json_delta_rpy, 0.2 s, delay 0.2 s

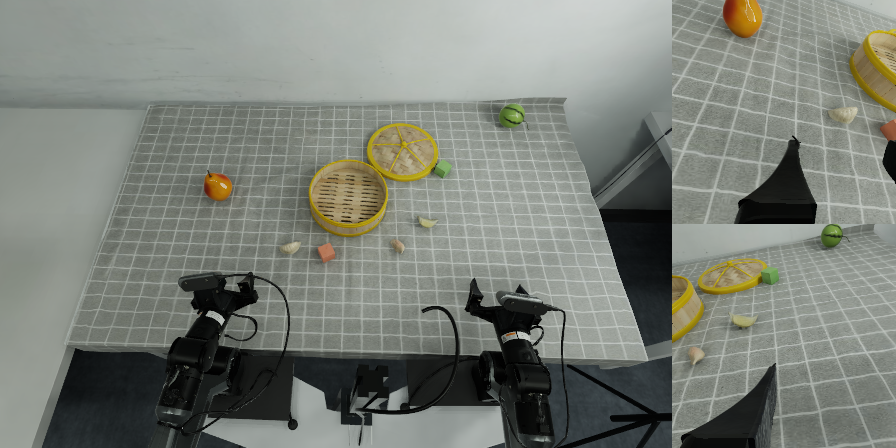R 169 -311 114, 91 -5 -40, -10 -99 -10, 100. L 174 278 128, 83 -10 -55, 5 -97 25, 63. Camera -114 32 942, 47 2 -88, 3 -100 -1

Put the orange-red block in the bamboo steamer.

{"left": {"position": {"x": 14.5, "y": -19.2, "z": 3.5}, "rotation": {"roll": -0.3, "pitch": 7.0, "yaw": 1.3}, "grip": 0.62}}
